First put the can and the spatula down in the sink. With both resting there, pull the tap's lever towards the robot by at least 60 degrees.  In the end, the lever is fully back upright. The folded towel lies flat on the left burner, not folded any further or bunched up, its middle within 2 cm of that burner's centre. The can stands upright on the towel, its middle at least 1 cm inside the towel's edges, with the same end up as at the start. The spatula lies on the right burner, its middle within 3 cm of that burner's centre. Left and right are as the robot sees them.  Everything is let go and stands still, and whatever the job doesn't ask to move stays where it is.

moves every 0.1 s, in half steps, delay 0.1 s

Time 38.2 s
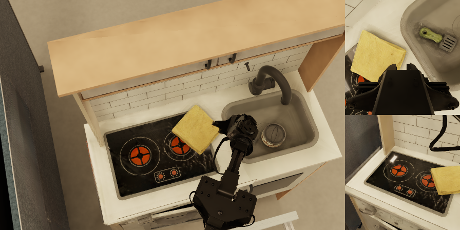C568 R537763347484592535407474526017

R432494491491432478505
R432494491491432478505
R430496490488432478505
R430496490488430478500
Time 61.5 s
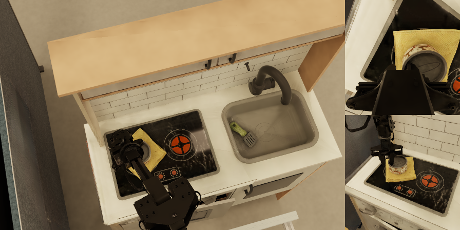C568 R476766329496600501430498428018

R574472520512498514500
R611488528512504514506
R628496533513506515506
R641504534513506515506
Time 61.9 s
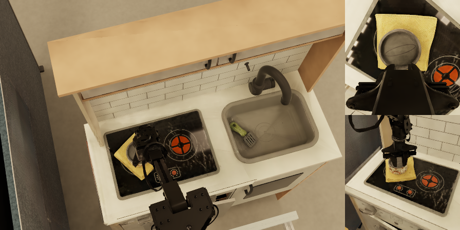C568 R493763334485599507436496423024

R647506533513508515500
R648506532512510514505
R648508529512508514500
R647510531510508515505
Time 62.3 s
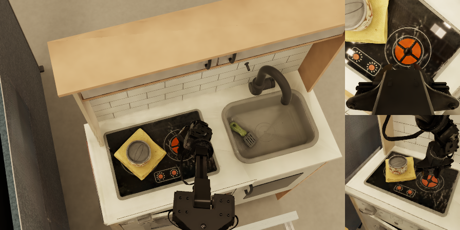C568 R515764339476596516438497421028

R647510531510508515500
R647512528510506515505
R645512526510506515500
R627522526510506512500
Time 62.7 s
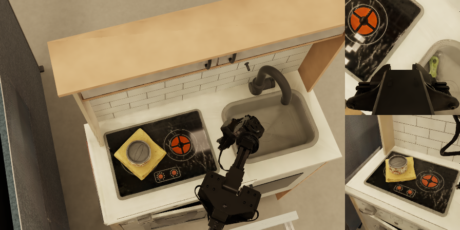C568 R541765346466591523440497420034

R610532526510504512500
R565552528507502512500
R528568529506502508500
R494574527503500506500
